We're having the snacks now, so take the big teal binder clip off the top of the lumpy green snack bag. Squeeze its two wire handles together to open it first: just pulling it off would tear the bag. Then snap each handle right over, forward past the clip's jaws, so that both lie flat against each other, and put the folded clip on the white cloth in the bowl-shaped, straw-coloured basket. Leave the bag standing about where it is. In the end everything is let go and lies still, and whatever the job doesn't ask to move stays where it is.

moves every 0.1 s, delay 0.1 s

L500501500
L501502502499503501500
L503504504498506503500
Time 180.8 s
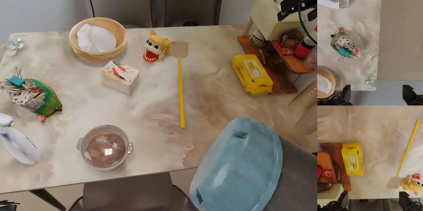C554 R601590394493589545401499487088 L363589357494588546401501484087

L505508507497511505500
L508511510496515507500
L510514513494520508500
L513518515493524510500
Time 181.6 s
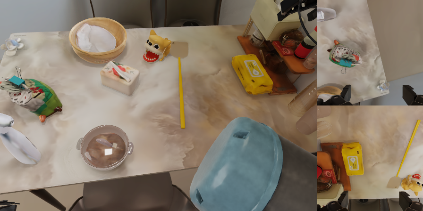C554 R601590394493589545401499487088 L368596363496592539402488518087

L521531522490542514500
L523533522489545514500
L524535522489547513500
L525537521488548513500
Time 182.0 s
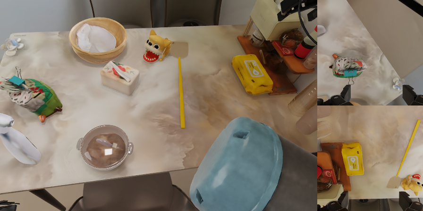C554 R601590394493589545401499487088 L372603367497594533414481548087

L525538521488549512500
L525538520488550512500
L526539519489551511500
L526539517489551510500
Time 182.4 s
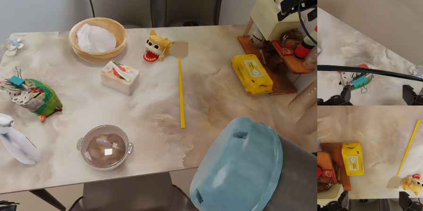C554 R601590394493589545401499487088 L378612372499597524443479580087

L525539516489550508500
L525539514489549507500
L524538513490547506500
L523537512490546505500
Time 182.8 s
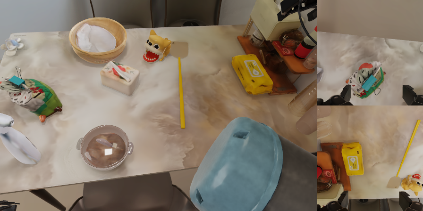C554 R601590394493589545401499487088 L384622376500599515482485597087

L522535510491543504500
L520533509492540503500
L519530508492537502500
L517527506493533502500
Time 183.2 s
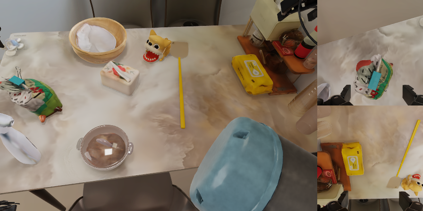C554 R601590394493589545401499487088 L389630378500600508519493598087

L515524505494529501500
L512520504495525501500
L510516503496520500500
L507512503497514500500
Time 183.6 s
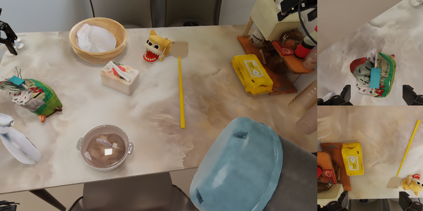C554 R601590394493589545401499487088 L393637380500600502545499589087

L505508502498509500500
L503504502499505500500
L502502501
hold
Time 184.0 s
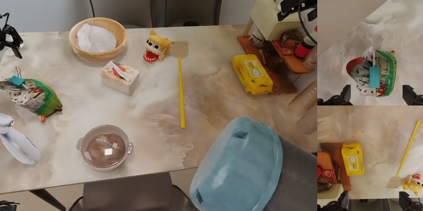C554 R601590394493589545401499487088 L394639380500600500551500586087

hold
hold
hold
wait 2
L499504501499500499488
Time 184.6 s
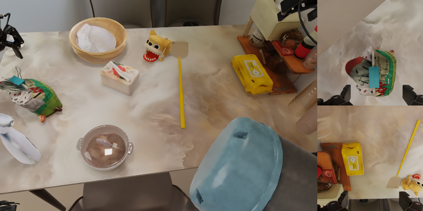C554 R601590394493589545401499487088 L394639380500600500552500586087

L498507501497499497488
L497510502496499496488
L496512502496499496490
L496509502497499497500
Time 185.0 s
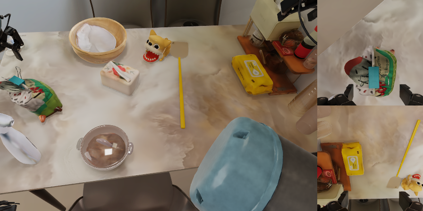C554 R601590394493589545401499487088 L394640380502600498551501586077

L496509501497499497500
L497509501497500497500
L497509501497500497500
L497509501497500497500
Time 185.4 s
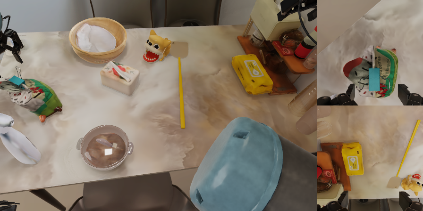C554 R601590394493589545401499487088 L393642381505600496551502586075

L497509501498499498500
L497508501498499498500
L498507501
L498507500
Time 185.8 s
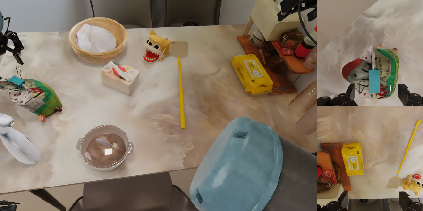C554 R601590394493589545401499487088 L393644381507600494551502586075

L499506500
L499506499
L499506499
L499506498
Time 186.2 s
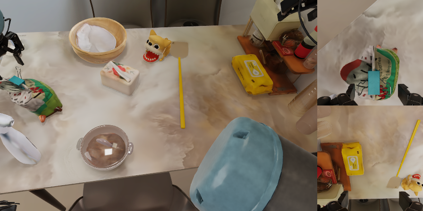C554 R601590394493589545401499487088 L393646381507600493551502586075

L499506498
L499506498
L499506498
L499505499
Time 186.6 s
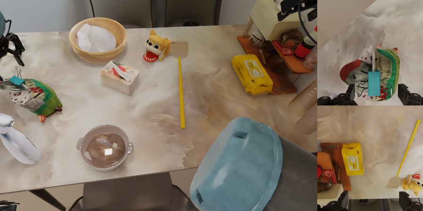C554 R601590394493589545401499487088 L393647381507599493551502586075

L499505499
L499505499
L499505498
L499505498
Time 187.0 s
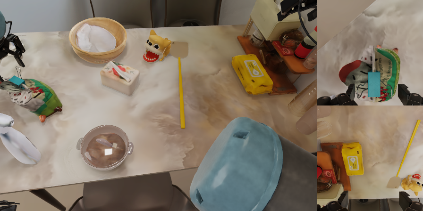C554 R601590394493589545401499487088 L393648381507599493551502586075

L500504498
L500504499
L500503499
L500502499
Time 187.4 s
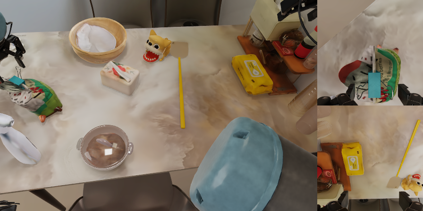C554 R601590394493589545401499487088 L393648381507599493551502586075

L499502499
L499501498
L499501499
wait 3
L500500500499500500460
L500499500499500500460
L500498500500500500460
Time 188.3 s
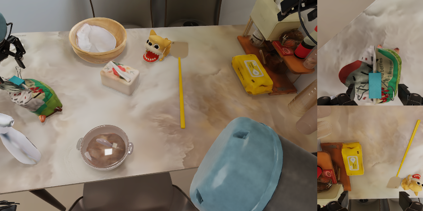C554 R601590394493589545401499487088 L393649381507599493550503586075

L500497501
L500497501500500499460
L500497501500500499460
L500496500500500499460
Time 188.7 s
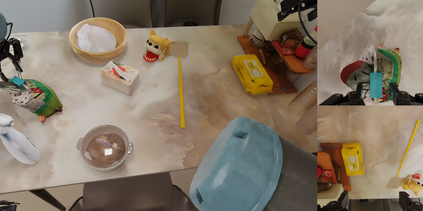C554 R601590394493589545401499487088 L393649381508599492550503586048

L500496500500500500460
L500496500500500500460
L500495500500500500460
L500495501501500500460
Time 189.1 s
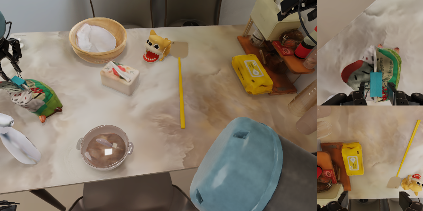C554 R601590394493589545401499487088 L392648381508599492550503586041

L500495501501500500460
L499491501501500500463
L499487502500500500465
L498482502500500500467
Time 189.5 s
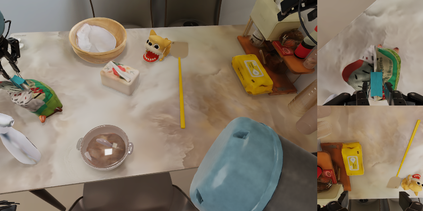C554 R601590394493589545401499487088 L392647381508599492550503586032

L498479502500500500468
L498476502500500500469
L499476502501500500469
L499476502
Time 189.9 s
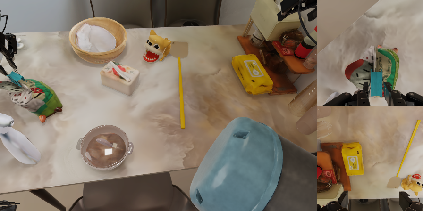C554 R601590394493589545401499487088 L392642381508599492550503586030

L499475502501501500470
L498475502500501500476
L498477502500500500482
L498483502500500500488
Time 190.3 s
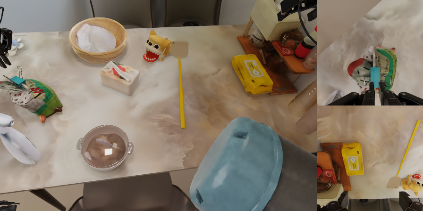C554 R601590394493589545401499487088 L392636382508599492551503586008

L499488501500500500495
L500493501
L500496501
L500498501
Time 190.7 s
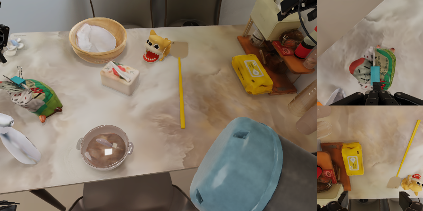C554 R601590394493589545401499487088 L391633382508599492551503586000

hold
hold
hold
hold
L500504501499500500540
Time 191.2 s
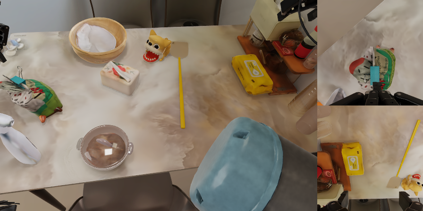C554 R601590394493589545401499487088 L391633382508599492551503586000

L500508502497501500540
L500511502495501499540
L501514503494501499540
L501516503493501499540
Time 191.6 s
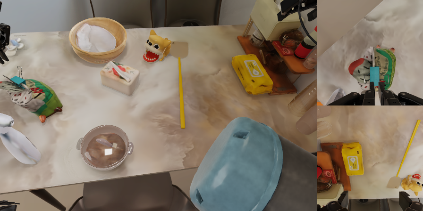C554 R601590394493589545401499487088 L391634383508599490551504586018

L501516503493502499540
L501517503493502499536
L500517503493502499536
L501516502494501499530
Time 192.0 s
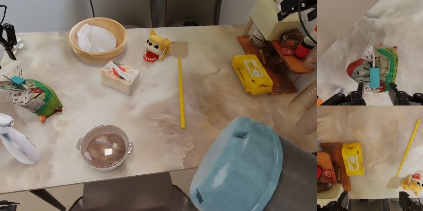C554 R601590394493589545401499487088 L392638383509598485552508585053

L501516500496501499516
L501515499
L501514498
L501512498
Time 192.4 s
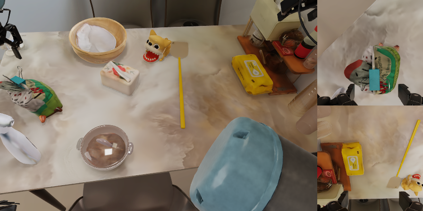C554 R601590394493589545401499487088 L392641384510598481553511584076

L501511497
L501510497
L501510497
L501510498
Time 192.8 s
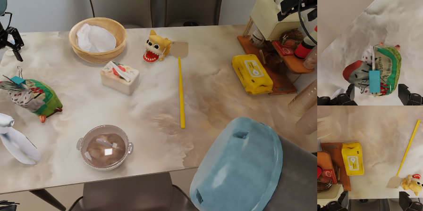C554 R601590394493589545401499487088 L392643383510598481553511584076

L501510498
L501509498
L501508498
L501506498
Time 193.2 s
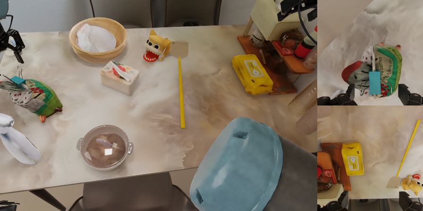C554 R601590394493589545401499487088 L392645383510598481553511584076

L501506498
L501506498
L501506498
L501506498
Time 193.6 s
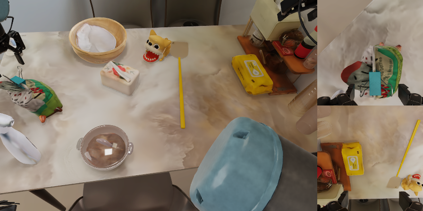C554 R601590394493589545401499487088 L392646383510598481553511584076

L501506498
L501506498
L501506498
L501506498
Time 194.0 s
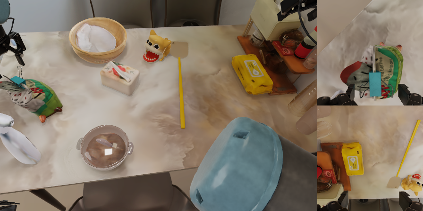C554 R601590394493589545401499487088 L392647383510598481553511584076

L501506498
L501507498
L501506498
L501505498
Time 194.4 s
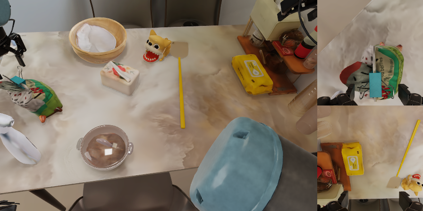C554 R601590394493589545401499487088 L392648382510598481553511584076

L501504499
L501503499
L501503499
L501502499
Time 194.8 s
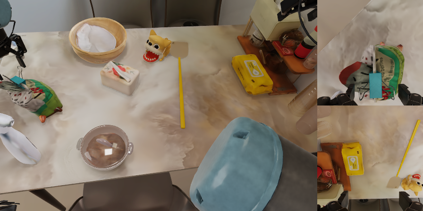C554 R601590394493589545401499487088 L392649382510598481553511584076

hold
hold
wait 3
L500501501500500500494
L500502501500500500494
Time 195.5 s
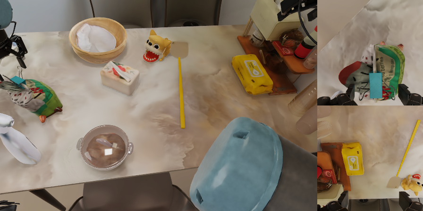C554 R601590394493589545401499487088 L393649382510598481553511584076

L500502501500500500494
L500503500500500500486
L500503500500500500490
L500502500500500500483
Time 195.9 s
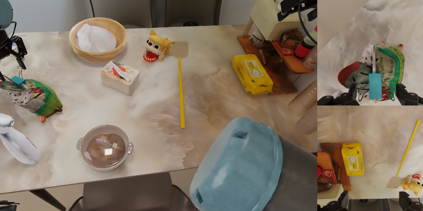C554 R601590394493589545401499487088 L393650382510598481553511584069

L500501500500500500483
L500500500500500500483
L500499500500500500486
L500498500500500500484
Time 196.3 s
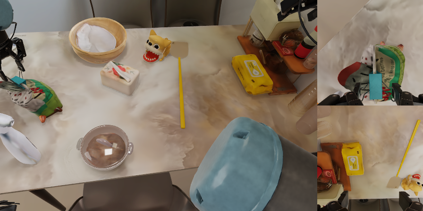C554 R601590394493589545401499487088 L393650382510598481553511584053

L500497500500500500488
L500496501500500500483
L500494501500500500486
L499493502500500500483
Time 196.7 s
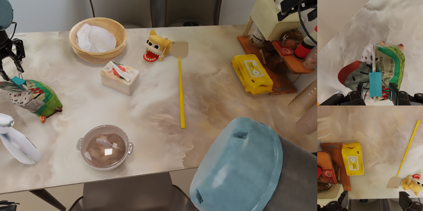C554 R601590394493589545401499487088 L393650382510598480553512584047

L499493502500500500485
L499493502500500500488
L499494502500500500492
L499495501501500500495
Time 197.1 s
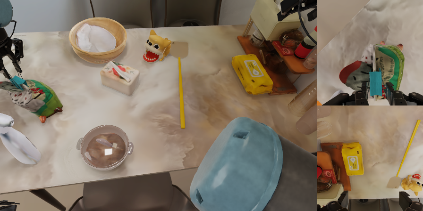C554 R601590394493589545401499487088 L393649382510598480553512584035

L499497501
L499497501
L499498501
hold
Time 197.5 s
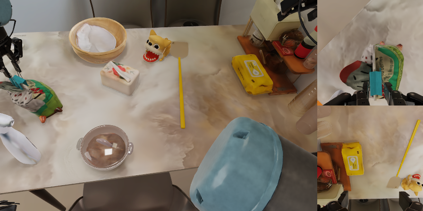C554 R601590394493589545401499487088 L393648383510598480553512584031

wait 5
L501495500
L501490500
L501484499
L501479500
L501476500
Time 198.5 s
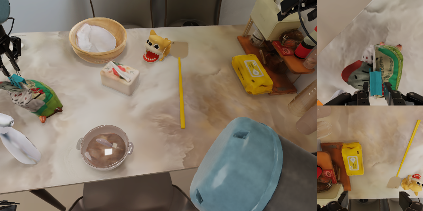C554 R601590394493589545401499487088 L392646382510598481553511584031

L501479500
L501479501
L501478501
L501477501
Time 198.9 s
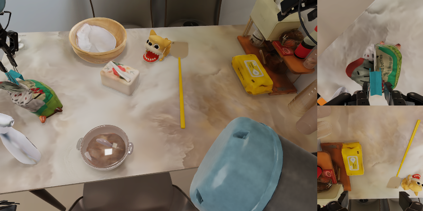C554 R601590394493589545401499487088 L392640382510598481553511584032

L501475501
L501480500
L501485500
L501491500
